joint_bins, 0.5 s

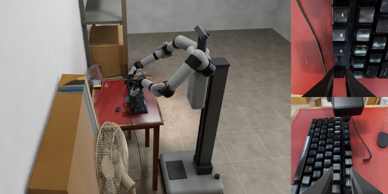R joints -23 55 -36 -73 29 -27 -76, 429 -220 79, -3 86 -51, 100 2 -1, 25. L joints -45 7 -72 -83 -16 67 -57, 437 -39 41, 5 0 -100, -100 -4 -5, 16. Camera 509 1584 1260, -8 -82 -56, -99 10 0

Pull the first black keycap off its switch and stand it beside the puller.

129 126 127 127 129 129 130 72 134 159 146 89 140 114 134 0
